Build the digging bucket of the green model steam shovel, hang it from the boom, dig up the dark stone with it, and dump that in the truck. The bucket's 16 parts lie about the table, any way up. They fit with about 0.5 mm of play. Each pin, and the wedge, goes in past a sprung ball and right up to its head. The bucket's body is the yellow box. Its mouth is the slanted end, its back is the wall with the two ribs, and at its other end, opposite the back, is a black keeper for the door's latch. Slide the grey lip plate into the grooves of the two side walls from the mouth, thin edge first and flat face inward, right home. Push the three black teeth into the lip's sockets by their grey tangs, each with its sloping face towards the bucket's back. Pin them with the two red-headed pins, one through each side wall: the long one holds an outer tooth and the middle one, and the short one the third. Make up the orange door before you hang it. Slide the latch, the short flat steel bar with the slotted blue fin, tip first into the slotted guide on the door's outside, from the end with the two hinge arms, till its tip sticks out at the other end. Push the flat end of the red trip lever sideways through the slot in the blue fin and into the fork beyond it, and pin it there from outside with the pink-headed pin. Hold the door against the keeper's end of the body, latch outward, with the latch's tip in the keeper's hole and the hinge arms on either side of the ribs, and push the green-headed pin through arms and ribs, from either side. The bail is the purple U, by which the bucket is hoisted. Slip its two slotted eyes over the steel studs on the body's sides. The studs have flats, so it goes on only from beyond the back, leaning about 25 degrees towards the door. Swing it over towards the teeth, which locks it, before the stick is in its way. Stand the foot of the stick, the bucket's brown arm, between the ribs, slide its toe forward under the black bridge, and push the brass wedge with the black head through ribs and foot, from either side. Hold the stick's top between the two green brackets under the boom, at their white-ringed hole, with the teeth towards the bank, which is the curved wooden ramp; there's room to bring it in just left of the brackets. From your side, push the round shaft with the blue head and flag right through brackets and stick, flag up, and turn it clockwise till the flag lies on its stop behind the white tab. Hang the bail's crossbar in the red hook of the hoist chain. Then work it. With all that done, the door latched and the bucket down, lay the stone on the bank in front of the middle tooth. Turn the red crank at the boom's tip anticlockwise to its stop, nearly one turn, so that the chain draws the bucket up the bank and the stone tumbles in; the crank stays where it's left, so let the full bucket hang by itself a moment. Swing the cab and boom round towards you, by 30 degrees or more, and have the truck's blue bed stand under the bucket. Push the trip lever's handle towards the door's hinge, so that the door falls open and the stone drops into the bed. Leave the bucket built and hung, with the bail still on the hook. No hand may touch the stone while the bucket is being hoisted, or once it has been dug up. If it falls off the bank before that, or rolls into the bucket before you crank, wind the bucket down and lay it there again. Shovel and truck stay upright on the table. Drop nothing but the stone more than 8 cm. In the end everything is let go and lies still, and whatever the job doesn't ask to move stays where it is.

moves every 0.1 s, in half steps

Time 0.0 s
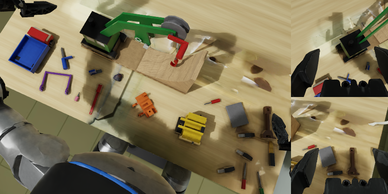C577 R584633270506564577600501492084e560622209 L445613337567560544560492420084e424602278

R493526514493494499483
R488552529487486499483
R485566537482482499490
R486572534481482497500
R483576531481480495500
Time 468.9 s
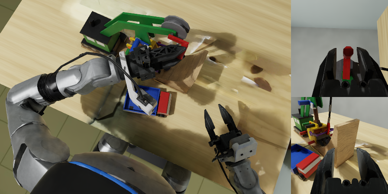C577 R541644278467505594594495534034e565611207 L521610299597493523508599493025e435625279

L502500499502500499469
L502500499500500500482
L500498500499500498486
L500498500499500498486
L502498499499500498486
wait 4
L499486498
L499472498
L492462501
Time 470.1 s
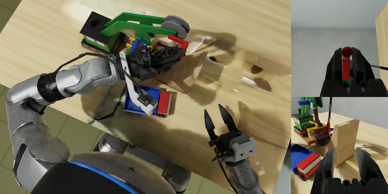C577 R541644278467505594594495534034e565611207 L521610299597496523506600493014e435625280

L486452504
L478454509
L473458513
L468466518
L466472523
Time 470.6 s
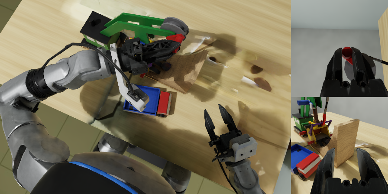C577 R541644278467505594594495534034e565611207 L517604300598495521507600493014e432621280

L462482524
L461486527
L462496529
L464506528
L466516527
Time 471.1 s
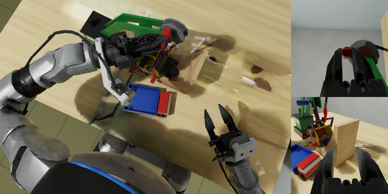C577 R541644278467505594594495534034e565611207 L510603303598492520510599494014e427619276

L468526527
L474534522
L480540519
L488548514500496506490
L494554511499496507490
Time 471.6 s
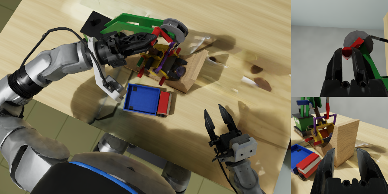C577 R541644278467505594594495534034e565611207 L506606305597487521514599495015e425620274

L500560506498496510490
L509564501496498512490
L517562493496500510490
L521560489496500510490
L527554482496502510490
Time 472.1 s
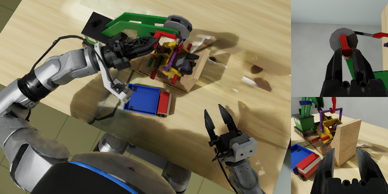C577 R541644278467505594594495534034e565611207 L508614307596488524513599496015e427624273

L530544479495504509490
L533530475496504506490
L537520474498504505490
L537508474
L537500474
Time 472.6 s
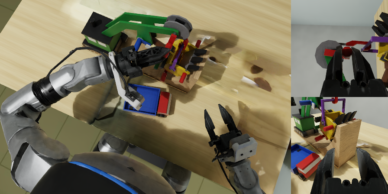C577 R541644278467505594594495534034e565611207 L515619303597492524509599494014e431628274

L533488475
L531480476
L526470478
L524462479
L515466483500504494490
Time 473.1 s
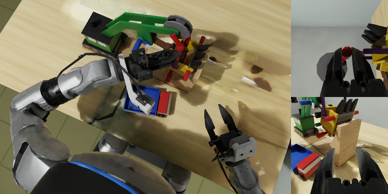C577 R541644278467505594594495534034e565611207 L520617301597497525505600494014e435630276

L510472487499504492490
L504478490501504491490
L504478488501504491490
L504478490501504491490
L504478490501504491490
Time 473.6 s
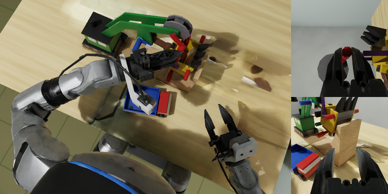C577 R541644278467505594594495534034e565611207 L521617301597497525504600493014e435630276

L504478490501504491490
L504478490501504491490
L502482490501504491521
L501488493501504491521
L500494496501504493516
L499510503
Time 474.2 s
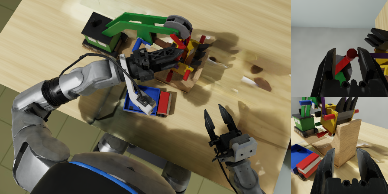C577 R541644278467505594594495534034e565611207 L521615300597493523508599494033e435630276

L499510503
L500508500
L499504498
hold
hold
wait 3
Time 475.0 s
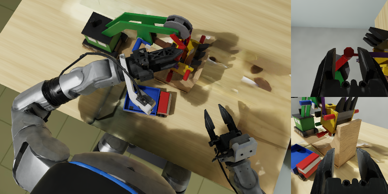C577 R541644278467505594594495534034e565611207 L521616301597493523509599494033e435630276

hold
hold
hold
hold
hold
hold
hold
hold
hold
hold
hold
hold
hold
hold
hold
hold
hold
hold
hold
hold
L500500500500500500494
L500500500500500500494
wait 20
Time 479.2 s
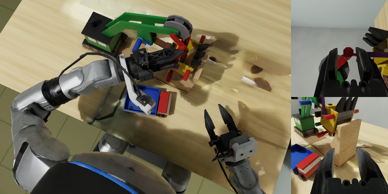C577 R541644278467505594594495534034e565611207 L521616301597493523508599494028e435630276

L500500500500500500472
L500500500500500500472
L500498500501500497485
L500498500501500497487
L500498500501500497487
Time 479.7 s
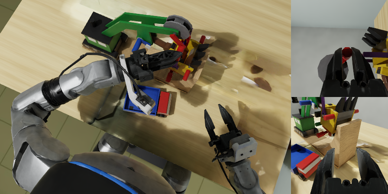C577 R541644278467505594594495534034e565611207 L521617301597493523509599493014e435630276

L501498502500500500487
hold
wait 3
L490496487500508500490
L478496472500514500490
L469496461499520498490
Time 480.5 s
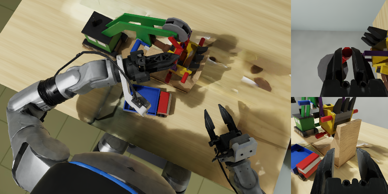C577 R541644278467505594594495534034e565611207 L518617298598494518507600494014e433628275

L466492456498522496490
L464492456498524496490
L461492460498524496490
L460490461498524496490
L459490463498524494490
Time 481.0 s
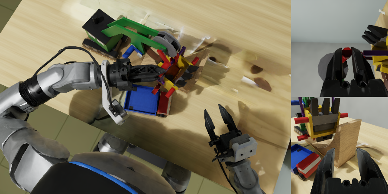C577 R541644278467505594594495534034e565611207 L510617291600495502505600493014e425623272

L457490466496522495490
L457490466496522495490
L456488468496524495490
L455488469496524495490
L453488472496524495490
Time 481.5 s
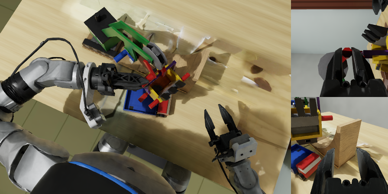C577 R541644278467505594594495534034e565611207 L501617285599496487503600492014e420617270

L458488477495520493490
L466486480495516493490
L472486484495514493490
L475486487498512494490
L478486488497510493490
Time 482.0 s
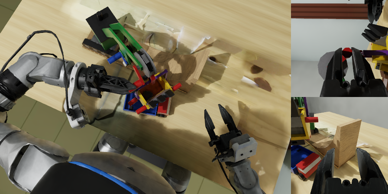C577 R541644278467505594594495534034e565611207 L495617282597496477502600491014e419614269

L482486488498508494490
L483486490497508493490
L481486491495510493490
L483486490495510493490
L488486492495506493490
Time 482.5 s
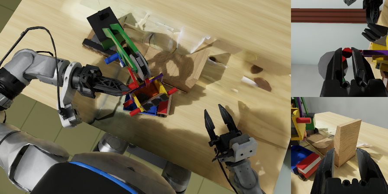C577 R541644278467505594594495534034e565611207 L492617281596496473502600491014e419614269

L493486494495504493490
L495486493497502493490
L496486495498502494490
L496486495498502494490
L498486494496504495490
